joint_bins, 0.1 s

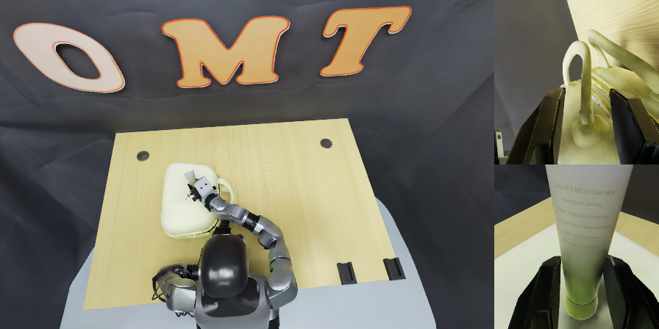R joints -82 -10 44 17 59 27 -20, 397 142 210, 73 65 -22, 66 -75 -3, 26. L joints -40 34 -81 -27 97 69 -49, 290 24 111, 93 -23 -28, -20 32 -93, 29. Camera -84 -29 1156, 50 -3 -86, -5 -100 1

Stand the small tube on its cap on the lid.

129 130 129 131 126 125 129 38 128 128 128 128 128 128 128 93
